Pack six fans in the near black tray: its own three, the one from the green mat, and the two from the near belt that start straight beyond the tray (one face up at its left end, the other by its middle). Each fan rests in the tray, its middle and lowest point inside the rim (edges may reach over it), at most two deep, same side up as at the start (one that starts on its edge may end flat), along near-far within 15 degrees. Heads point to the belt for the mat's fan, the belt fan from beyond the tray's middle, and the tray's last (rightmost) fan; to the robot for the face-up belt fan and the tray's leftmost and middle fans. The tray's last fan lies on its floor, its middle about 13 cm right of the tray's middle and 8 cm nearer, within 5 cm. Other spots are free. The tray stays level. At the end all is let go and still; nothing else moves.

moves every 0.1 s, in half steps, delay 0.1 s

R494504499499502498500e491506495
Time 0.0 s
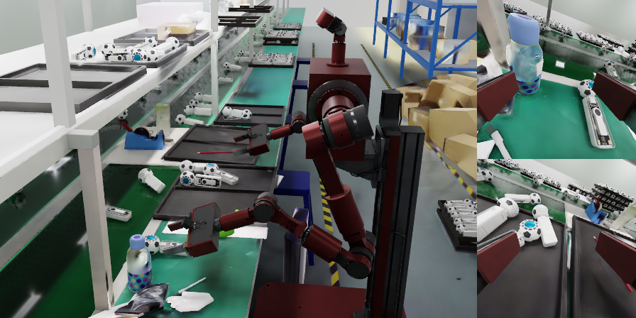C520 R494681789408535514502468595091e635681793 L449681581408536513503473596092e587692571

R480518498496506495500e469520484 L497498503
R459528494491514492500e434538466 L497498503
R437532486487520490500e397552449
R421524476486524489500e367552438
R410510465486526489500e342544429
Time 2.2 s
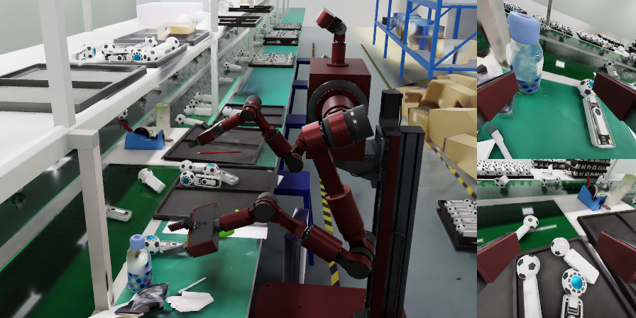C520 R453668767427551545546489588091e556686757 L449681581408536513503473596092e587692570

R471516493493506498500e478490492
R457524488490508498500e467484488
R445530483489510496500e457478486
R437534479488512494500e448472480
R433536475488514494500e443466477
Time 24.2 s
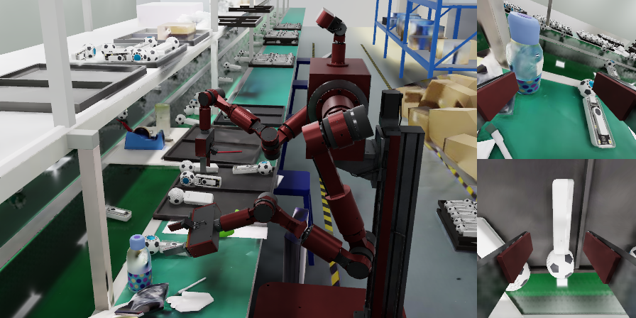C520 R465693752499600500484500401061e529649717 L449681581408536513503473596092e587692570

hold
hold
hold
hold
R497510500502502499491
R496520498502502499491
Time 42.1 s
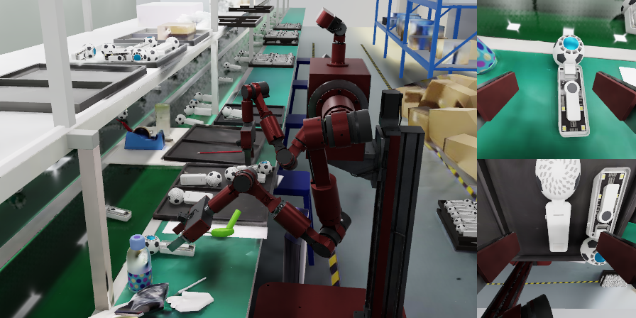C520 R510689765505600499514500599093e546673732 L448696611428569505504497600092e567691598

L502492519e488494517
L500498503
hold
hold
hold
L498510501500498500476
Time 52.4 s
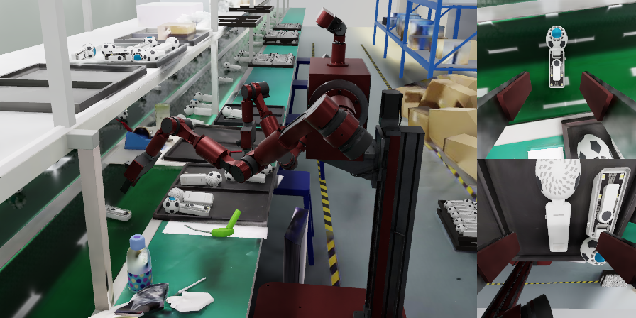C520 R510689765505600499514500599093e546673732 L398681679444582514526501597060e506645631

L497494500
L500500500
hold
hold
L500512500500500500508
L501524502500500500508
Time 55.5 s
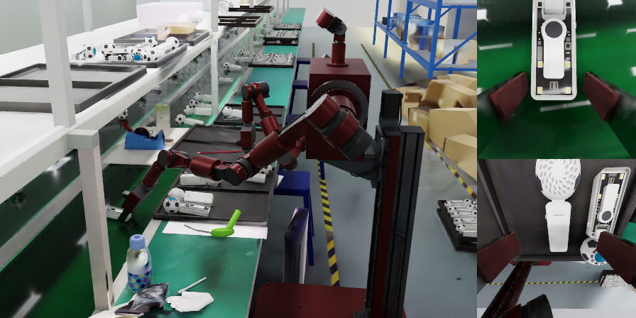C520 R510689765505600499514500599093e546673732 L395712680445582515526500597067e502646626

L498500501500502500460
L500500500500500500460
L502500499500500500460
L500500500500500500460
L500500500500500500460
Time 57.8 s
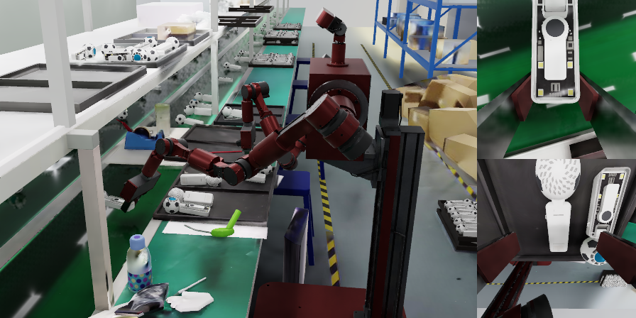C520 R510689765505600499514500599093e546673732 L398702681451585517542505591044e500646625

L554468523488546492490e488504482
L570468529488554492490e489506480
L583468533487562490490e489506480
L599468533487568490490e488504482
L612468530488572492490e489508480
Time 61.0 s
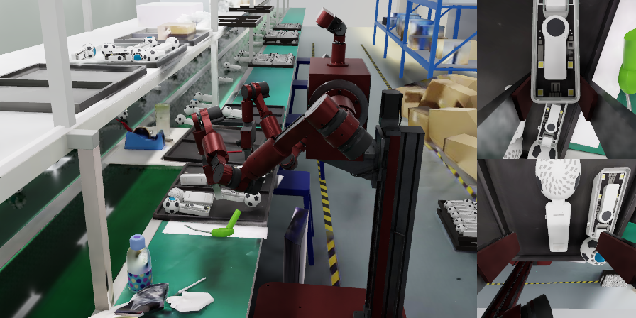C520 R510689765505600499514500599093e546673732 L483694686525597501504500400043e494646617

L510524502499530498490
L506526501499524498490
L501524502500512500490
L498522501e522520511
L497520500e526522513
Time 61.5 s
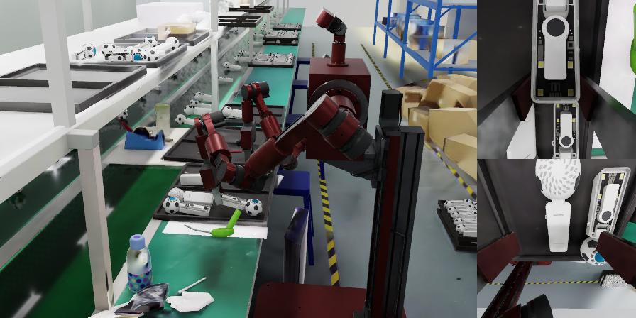C520 R510689765505600499514500599093e546673732 L484700686525597496486499401043e496646620

L500522500
L497522500
L500522500
L500522500e518514506
L500522500e519516508
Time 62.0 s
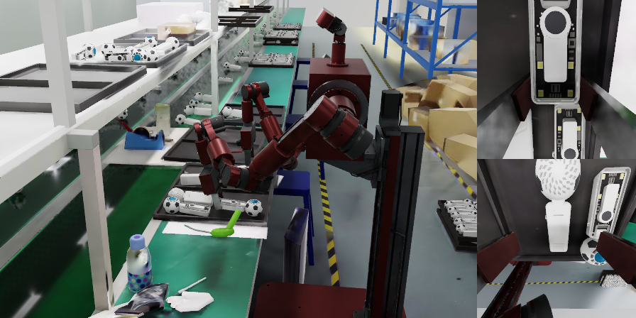C520 R510689765505600499514500599093e546673732 L484705686525597496487499401043e500649622

L503522500
L503522500
L502512499500500500516
L502504499500500500516
L502502499500500500512
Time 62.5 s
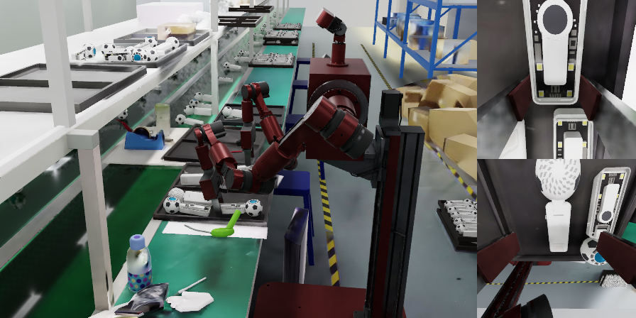C520 R510689765505600499514500599093e546673732 L484709686525597496487499401061e502652622

hold
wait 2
L500488500
L500476500
L500472500
L500472500e507496512
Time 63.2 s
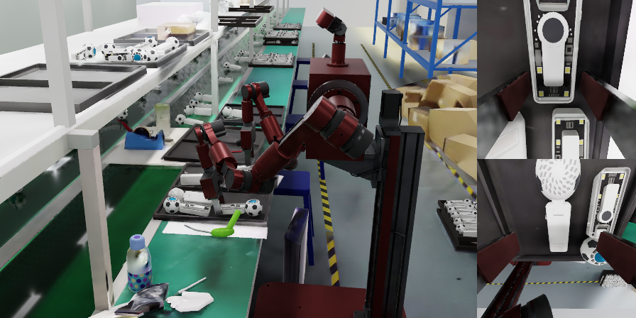C520 R510689765505600499514500599093e546673732 L485707686526597495487499401060e502651622

L500472500e509496514
L501472502
L500470500
L500472500
L500472500500500500532
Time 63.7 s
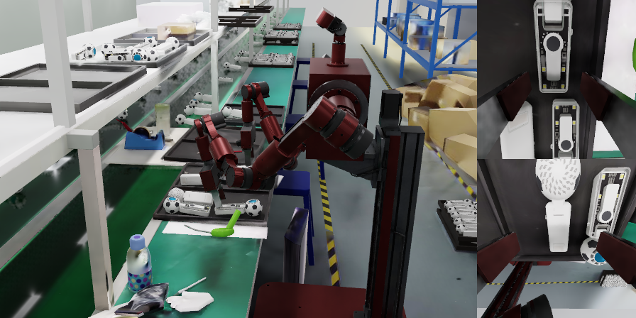C520 R510689765505600499514500599093e546673732 L484700686526597495487499401060e502650624

L500472500500500500532
L498470501500500500510
L498470501
L501470502
L501472502
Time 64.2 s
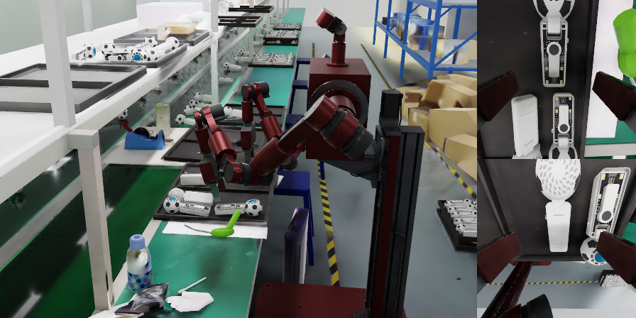C520 R510689765505600499514500599093e546673732 L484692686526597495487499401092e501647626

L500484500
L500494500
hold
hold
hold
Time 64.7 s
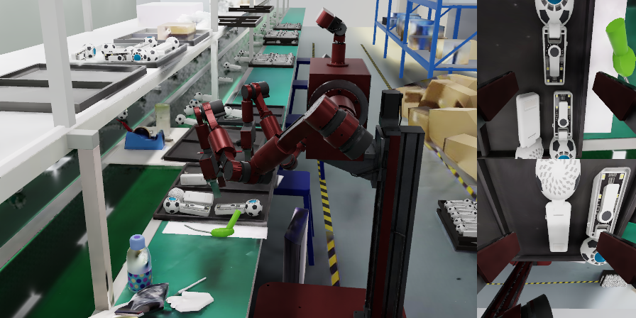C520 R510689765505600499514500599093e546673732 L484689686526597495487499401092e501646626

hold
hold
hold
hold
hold
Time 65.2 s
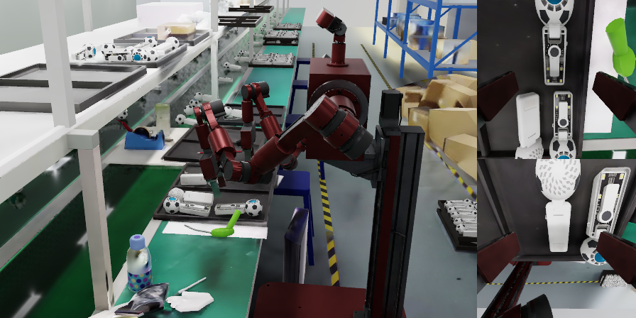C520 R510689765505600499514500599093e546673732 L484689686526597495487499401092e501646626

hold
hold
hold
hold
hold
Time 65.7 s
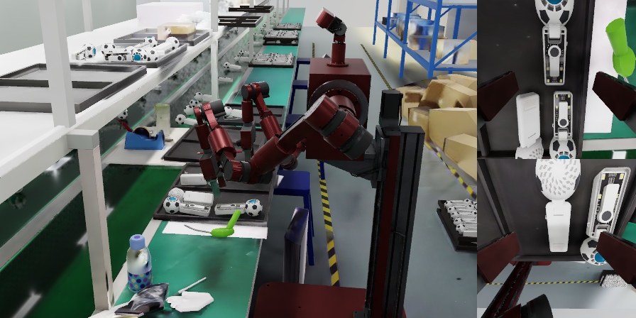C520 R510689765505600499514500599093e546673732 L484689686526597495487499401092e501646626

done
